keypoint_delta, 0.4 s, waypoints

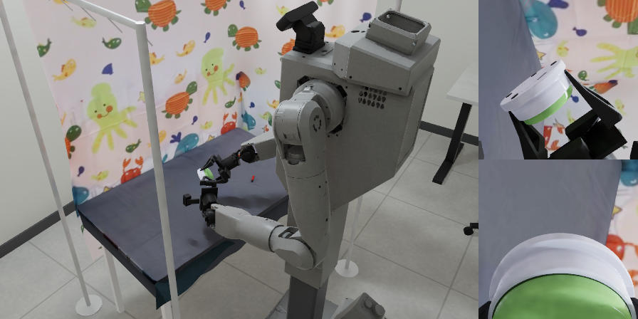R -141 1187 1606, -85 52 -10, -53 -83 15, 78. L -141 1155 1481, -23 8 97, 8 -99 10, 89. Base. Camera 1309, 0 56 83, 100 0 0

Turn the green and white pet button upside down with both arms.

R511504495455452485501439469 L503506509494494495504487506 B500500500
